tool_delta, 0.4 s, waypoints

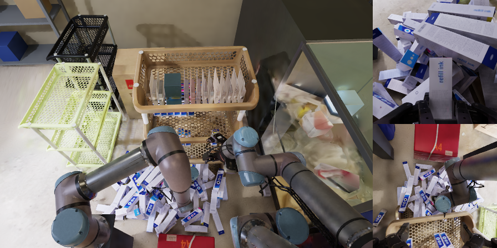R 128 910 399, -25 96 12, -97 -25 -1, 88. L -103 1407 428, -43 90 -1, 22 12 97, 38. Camera 1028, 0 83 56, 100 1 0

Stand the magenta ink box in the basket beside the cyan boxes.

R500500500500500500501 L505499490500500500463
